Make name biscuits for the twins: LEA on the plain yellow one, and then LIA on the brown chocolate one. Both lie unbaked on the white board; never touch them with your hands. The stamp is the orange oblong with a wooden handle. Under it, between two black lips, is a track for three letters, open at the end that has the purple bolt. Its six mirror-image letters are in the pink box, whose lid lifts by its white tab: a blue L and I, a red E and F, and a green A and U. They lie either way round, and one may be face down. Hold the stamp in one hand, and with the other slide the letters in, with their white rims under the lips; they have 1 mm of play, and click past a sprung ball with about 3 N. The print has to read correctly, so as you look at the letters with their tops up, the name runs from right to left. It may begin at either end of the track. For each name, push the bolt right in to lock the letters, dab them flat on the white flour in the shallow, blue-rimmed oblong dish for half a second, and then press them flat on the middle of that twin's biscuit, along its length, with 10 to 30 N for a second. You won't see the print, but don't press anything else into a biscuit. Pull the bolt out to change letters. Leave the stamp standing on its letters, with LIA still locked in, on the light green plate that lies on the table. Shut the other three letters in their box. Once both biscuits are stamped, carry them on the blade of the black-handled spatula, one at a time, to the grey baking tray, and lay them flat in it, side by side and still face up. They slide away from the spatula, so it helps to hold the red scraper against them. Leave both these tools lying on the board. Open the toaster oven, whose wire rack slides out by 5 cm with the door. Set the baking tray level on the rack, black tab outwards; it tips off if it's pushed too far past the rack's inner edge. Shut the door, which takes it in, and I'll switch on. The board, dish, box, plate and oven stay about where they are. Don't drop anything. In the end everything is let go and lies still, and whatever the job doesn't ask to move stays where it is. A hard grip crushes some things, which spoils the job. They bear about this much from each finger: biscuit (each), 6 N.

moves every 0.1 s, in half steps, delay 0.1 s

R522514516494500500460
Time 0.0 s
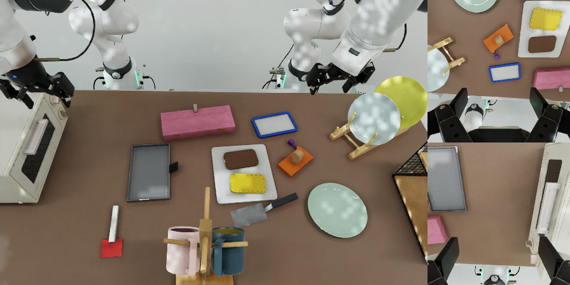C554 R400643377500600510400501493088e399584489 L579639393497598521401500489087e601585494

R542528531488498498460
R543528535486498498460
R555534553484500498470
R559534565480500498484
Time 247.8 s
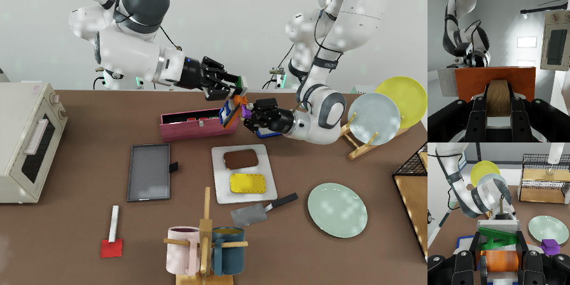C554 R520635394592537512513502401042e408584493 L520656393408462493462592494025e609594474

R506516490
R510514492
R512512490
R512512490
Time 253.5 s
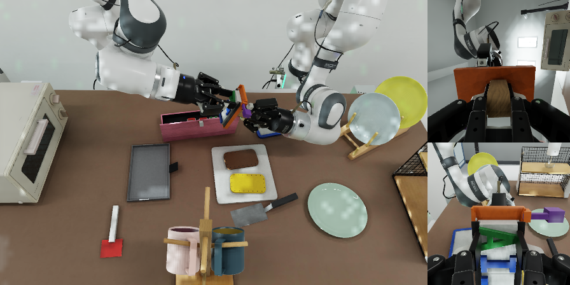C554 R517646393593536511512501401042e409585490 L520656393408461493462592494025e609594474

R476524500
R476524500
R476522500
R476522500
R476522500
R476522500
R476522500502500504514
R476522500502500504508
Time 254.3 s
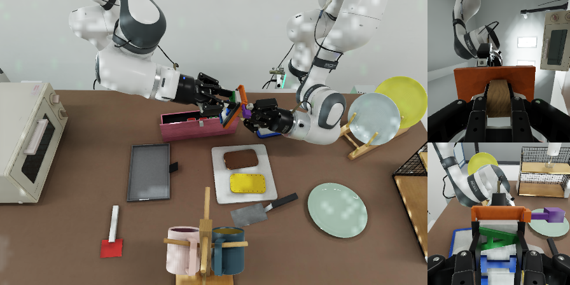C554 R517647393593536511512501401042e409585490 L520657393408461493462592494025e609594474

R476522500502500504508
R476520500
R478506500 L506508494
R486496502 L506510494
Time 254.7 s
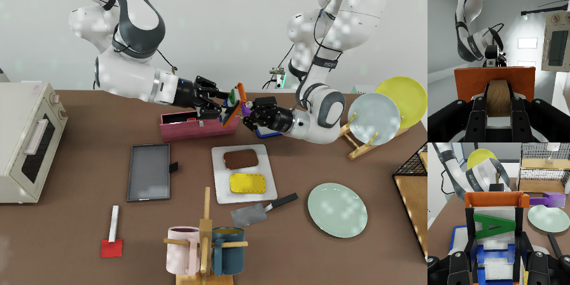C554 R515651393592537511511502401050e409585489 L519655394408461494462592493025e609593474

R490490502 L506510494
R492490504 L506510494
R494488504 L506510494
R498486504 L504510494
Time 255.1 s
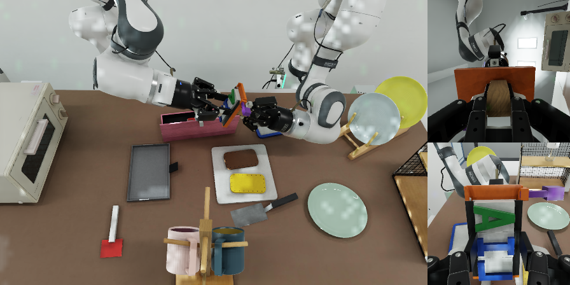C554 R514651392592537511511502401050e409585489 L519655394408461494462592493025e609593474

R500488506 L504510496
R502492506 L502508496
R496474490502498498500 L500506496
R490458476 L500504496
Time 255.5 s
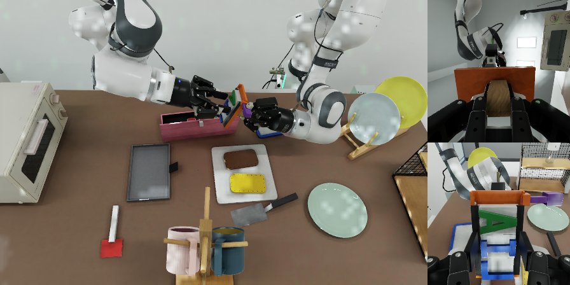C554 R514649393592537512512501401050e408585490 L520656394408462493462592494025e609593474

R499456446
R509462420
R524474402
R534488391504498500500
